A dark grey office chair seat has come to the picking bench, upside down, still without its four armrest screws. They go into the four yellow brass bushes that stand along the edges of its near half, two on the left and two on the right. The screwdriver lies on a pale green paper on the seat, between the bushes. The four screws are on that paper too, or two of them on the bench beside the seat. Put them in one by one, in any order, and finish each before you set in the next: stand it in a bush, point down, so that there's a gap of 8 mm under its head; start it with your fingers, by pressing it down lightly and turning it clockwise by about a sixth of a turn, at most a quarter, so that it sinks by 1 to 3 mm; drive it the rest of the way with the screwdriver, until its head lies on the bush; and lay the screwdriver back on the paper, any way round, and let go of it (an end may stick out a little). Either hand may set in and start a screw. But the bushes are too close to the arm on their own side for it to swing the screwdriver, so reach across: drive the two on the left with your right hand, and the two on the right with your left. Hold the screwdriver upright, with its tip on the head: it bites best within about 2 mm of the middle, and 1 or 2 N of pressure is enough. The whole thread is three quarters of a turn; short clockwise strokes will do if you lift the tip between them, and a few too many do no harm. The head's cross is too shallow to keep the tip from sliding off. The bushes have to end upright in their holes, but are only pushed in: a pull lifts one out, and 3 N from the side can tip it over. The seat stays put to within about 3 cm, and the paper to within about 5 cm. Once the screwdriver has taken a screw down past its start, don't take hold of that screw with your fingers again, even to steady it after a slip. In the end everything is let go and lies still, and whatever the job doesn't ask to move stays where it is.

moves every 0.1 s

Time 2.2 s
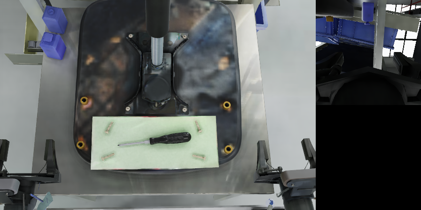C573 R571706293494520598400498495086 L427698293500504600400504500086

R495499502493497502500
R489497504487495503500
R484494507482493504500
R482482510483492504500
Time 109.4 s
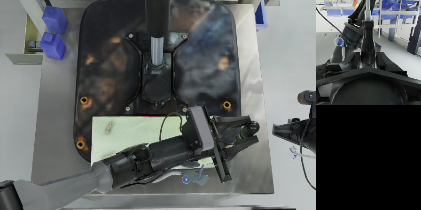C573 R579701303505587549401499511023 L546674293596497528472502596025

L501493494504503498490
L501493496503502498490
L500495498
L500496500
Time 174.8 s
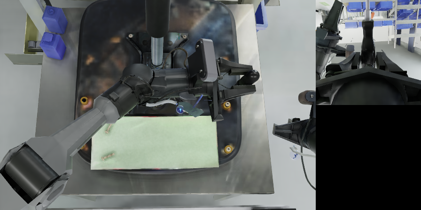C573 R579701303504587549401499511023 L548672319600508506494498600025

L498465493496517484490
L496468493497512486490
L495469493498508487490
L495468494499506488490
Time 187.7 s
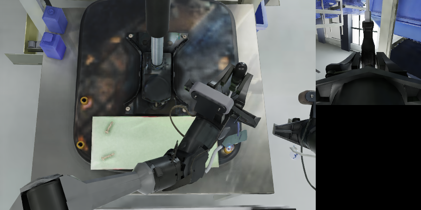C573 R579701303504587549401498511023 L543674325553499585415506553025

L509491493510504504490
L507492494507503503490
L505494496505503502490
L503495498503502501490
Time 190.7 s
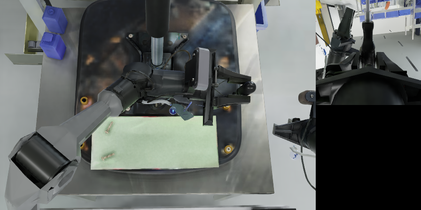C573 R579701303504587549401498511023 L547678315600501492508489599025

L500480513486497493490
L501477516486495493490
L501474518486495493490
L501471519487494493490
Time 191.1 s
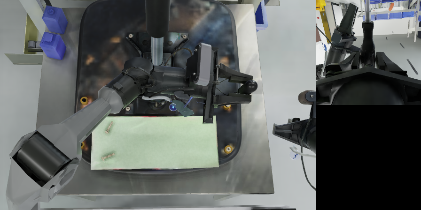C573 R579701303504587549401498511023 L547675315599502489511494599025

L500474518488494493490
L500479517489493493490
L499482517490493492490
L500483517490492492490
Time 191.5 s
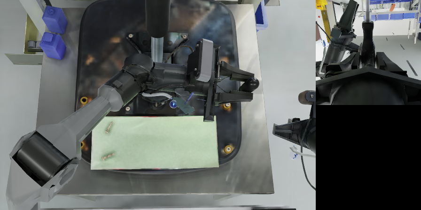C573 R579701303504587549401498511023 L547674315599502488512496599025

L500483517491492492490
L500483517491492492490
L500484516491493493490
L500486514492494493490
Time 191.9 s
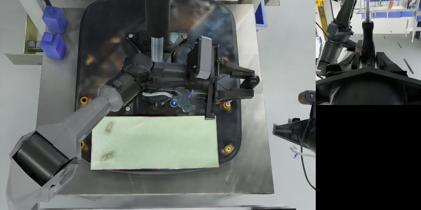C573 R579701303504587549401498511023 L548672317600499491509499600025

L500489511494495494490
L500491508496496496490
L500495505497498497490
L500498502
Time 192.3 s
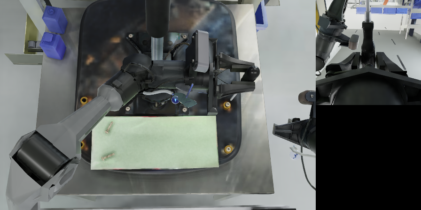C573 R579701303504587549401498511024 L548670320600495496505503600025

hold
hold
L500500498
L500500498
L500500498
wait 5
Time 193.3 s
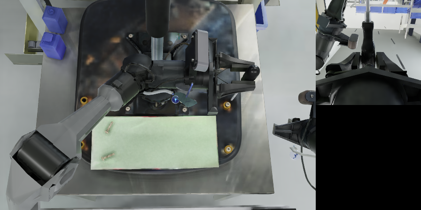C573 R579701303504587549401498511024 L548670320600494496505504600025

hold
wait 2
L499501501500492500490
L499502502501484500490
L499501505501477501490
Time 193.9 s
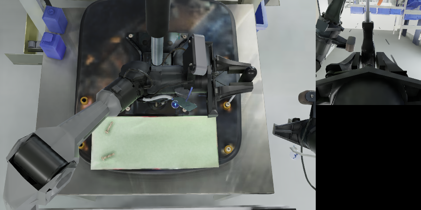C573 R579701303504587549401498511024 L547672320600496505495506600025

L501496504502474500490
L500493503503474500490
L499493502503475500490
L498494501504476500490
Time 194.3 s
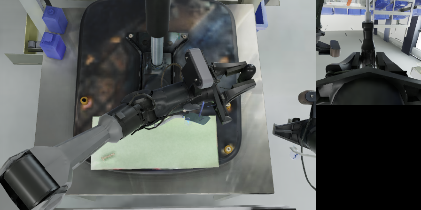C573 R579701303504587549401498511024 L547674323594497535465506594025

L499493499504477500490
L499492497505477500490
L499489496506478500490
L499488495507478500490
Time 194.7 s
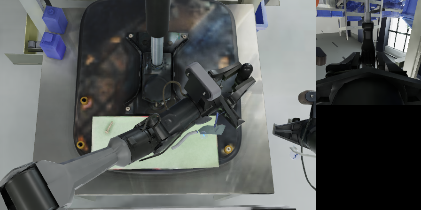C573 R579701303504587549401498511024 L545675324580500560440506580025

L500489496507478501490
L501489495508478501490
L502489496509478502490
L503488496510485502490
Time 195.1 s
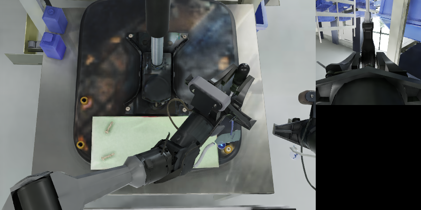C573 R579701303504587549401498511024 L543675324561501579421506561025

L505488495510494502490
L508487494510501502490
L510483493511503502490
L510480492512504502490
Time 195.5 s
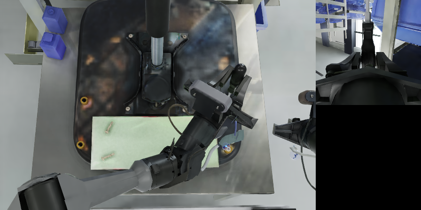C573 R579701303504587549401498511024 L543677325556503583417506555025

L510479492512504502490
L510482492511504502490
L509485493510504502490
L507489494508504502490
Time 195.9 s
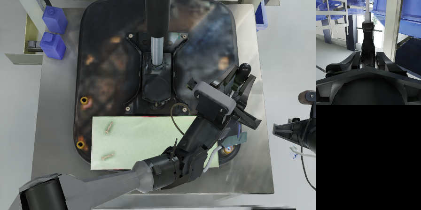C573 R579701303504587549401498511024 L544674324557498582418502557025

L505493496506503502490
L503497498503502501490
hold
hold
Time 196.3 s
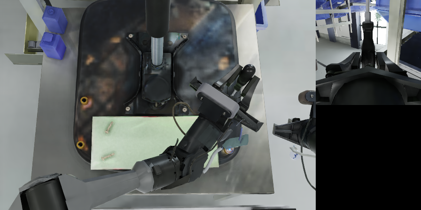C573 R579701303504587549401498511024 L546672323559496580419498559025

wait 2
L499505500
L499509500
L500518500498500501490
L501526499496500503490
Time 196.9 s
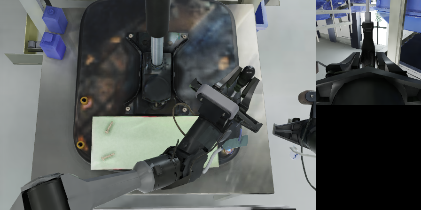C573 R579701303504587549401498511024 L546675323560496580420498560025

L502525499496505503490
L502523498495509504490
L503522497495512504490
L503524495494514505490
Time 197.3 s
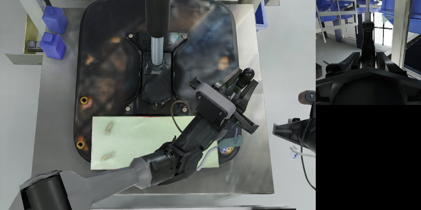C573 R579701303504587549401498511024 L546677323566497575425498566025

L502524495494518506490
L502525495494521506490
L501525495493523506490
L500525496493523506490
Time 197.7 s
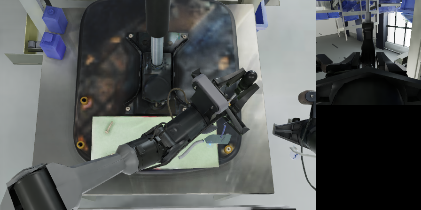C573 R579701303504587549401498511024 L548677321582497557443495582025

L498524498493522506490
L497523499493522505490
L497522500493521505490
L498521501493521504490
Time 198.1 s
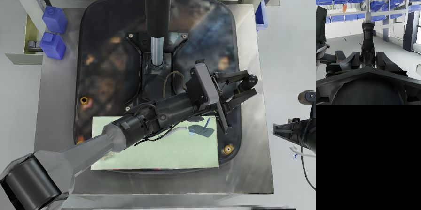C573 R579701303504587549401498511024 L548677319595500532468492594025

L499520502492521503490
L499519503491521502490
L499518503490520502490
L499517504490520502490
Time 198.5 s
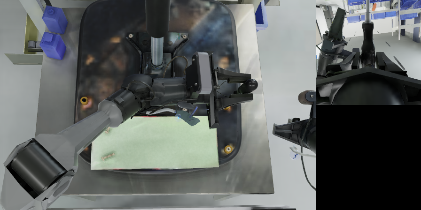C573 R579701303504587549401498511024 L548678316600501502498489599025

L498500507490511498490
L498484508489504493490
L500480511486497493490
L501477512485495494490
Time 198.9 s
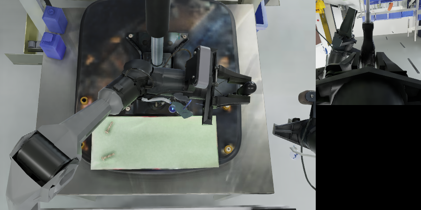C573 R579701303504587549401498511024 L547677315599502490510491599025

L501474512485494494490
L501471512486494494490
L501472513489493493490
L501473513491493492490
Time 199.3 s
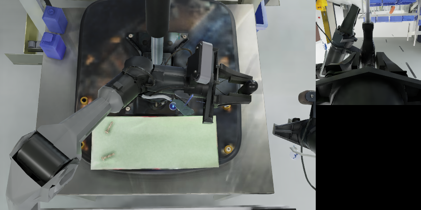C573 R579701303504587549401498511024 L547676315599504489512498599025

L500475513492492492490
L500476513493492492490
L500477513493492492490
L500477513493492492490
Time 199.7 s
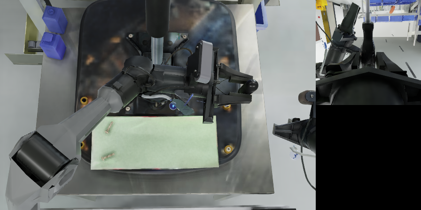C573 R579701303504587549401498511024 L547675315599503489511498599025

L501479513493492492490
L500483512493493493490
L500488510494495494490
L500492507495497496490
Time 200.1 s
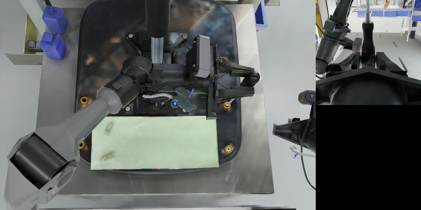C573 R579701303504587549401498511024 L547671318600498495505502600025

L500495503497499497490
L500498501
hold
hold
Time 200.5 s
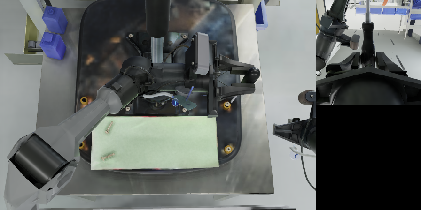C573 R579701303504587549401498511024 L547670318600496496504504600025

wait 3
L499494500502500501490
L498487501504499501490
L498490500504500501490
L498494501504499500490
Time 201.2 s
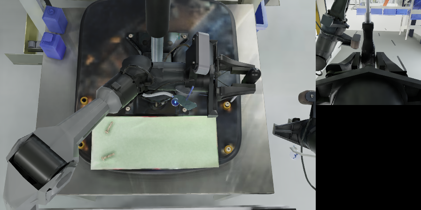C573 R579701303504587549401498511024 L547669318600497495505503600025

L498500501503499500490
L499504501
L499504501
L499502502
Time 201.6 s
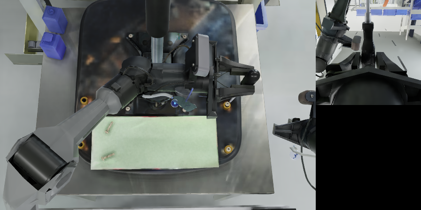C573 R579701303504587549401498511024 L547670318600497496504501600025

L499500501
hold
hold
L499498501
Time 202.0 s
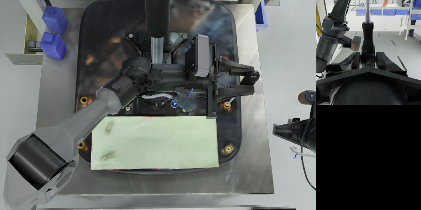C573 R579701303504587549401498511024 L547670318600497496504501600025

L499498501
L499498501
L499498501
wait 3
L500500502501492499490
L500501504500484499490
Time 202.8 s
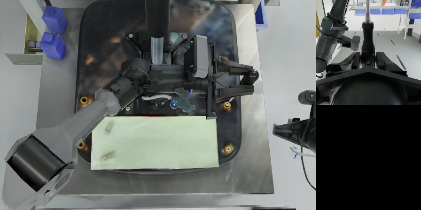C573 R579701303504587549401498511024 L547670318600496500500500600025

L501502505500477500490
L502503505500475500490
L501503504500475500490
L501503503500476500490
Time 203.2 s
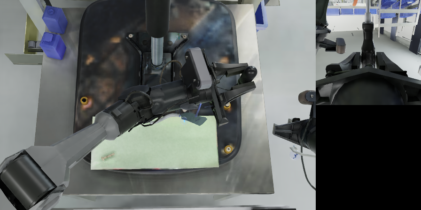C573 R579701303504587549401498511024 L546671321596497529471502596025

L501502502501476500490
L501500500502477500490
L501498499504478500490
L501496498505478500490
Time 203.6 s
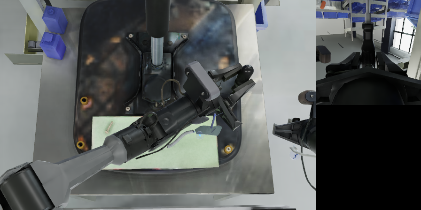C573 R579701303504587549401498511024 L545675323583501556444504583025

L500493498506478500490
L500492499507477500490
L500489500509476500490
L500487502511475500490
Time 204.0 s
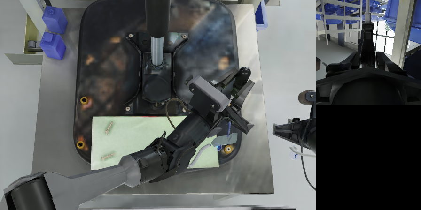C573 R579701303504587549401498511024 L544676323565504576424507565025

L502487501512483501490
L503487499512492502490
L506486498512499502490
L509484496512503502490
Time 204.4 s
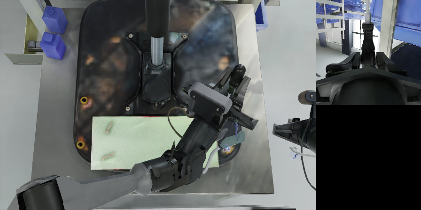C573 R579701303504587549401498511024 L542677324554504584416507553025

L511484494513504502490
L512485494513504503490
L511486494512504503490
L510488493510504502490
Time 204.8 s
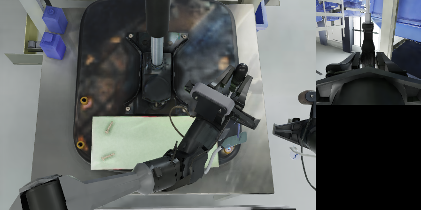C573 R579701303504587549401498511024 L543675324554501584416504554025

L508490494508504502490
L506492495506503502490
L504494497504502501490
L502497498
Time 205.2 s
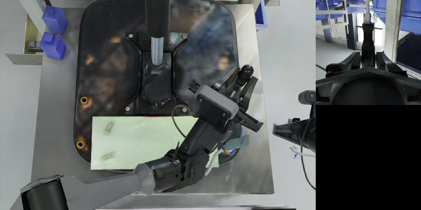C573 R579701303504587549401498511024 L545673323557497582418499557025

hold
hold
hold
hold
L499505501
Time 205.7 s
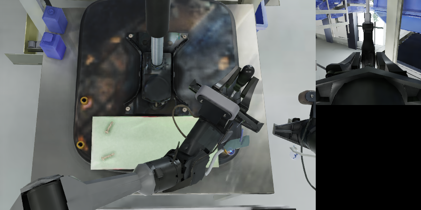C573 R579701303504587549401498511024 L545673323557496582418499557025

L499509501
L500518500498500501490
L501527500496501503490
L502526499495505504490
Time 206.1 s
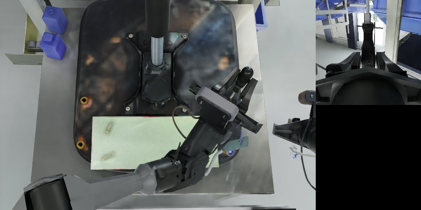C573 R579701303504587549401498511024 L545675323557496582418499557025

L503525498495510504490
L503528498494513506490
L504532497492515507490
L502527496492518506490
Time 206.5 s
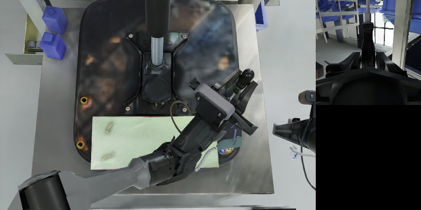C573 R579701303504587549401498511024 L546677322567497574426497567025

L501525496493522506490
L500526497493524506490
L499526497493524507490
L497525499493523506490
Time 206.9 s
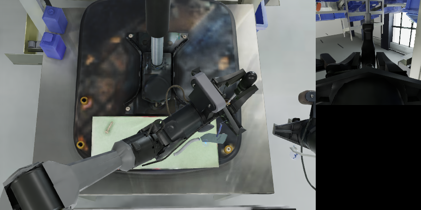C573 R579701303504587549401498511024 L548678321585498553447495585025

L496524501493522506490
L496523502493522505490
L497522503492521504490
L497520503491521503490
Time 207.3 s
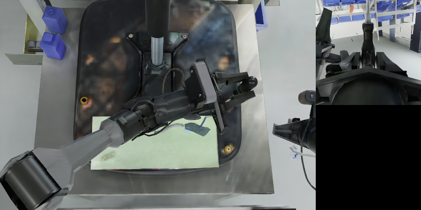C573 R579701303504587549401498511024 L548678318597500525475490596025

L497519505491521502490
L497518506490520502490
L498517507489520502490
L498501509489511498490
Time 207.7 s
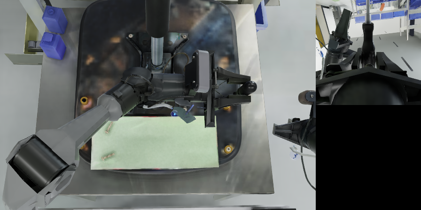C573 R579701303504587549401498511024 L547678315600502495505489599024

L498485510488503494490
L499481514486496494490
L500478518485494494490
L500474519485493494490
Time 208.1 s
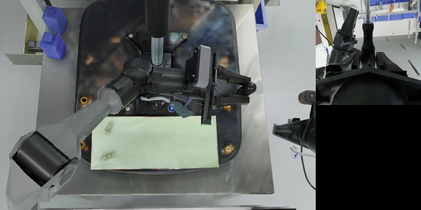C573 R579701303504587549401498511024 L547678315599503489511492599024

L500470520486493493490
L500473521488492493490
L499477521489492493490
L499481520490491492490
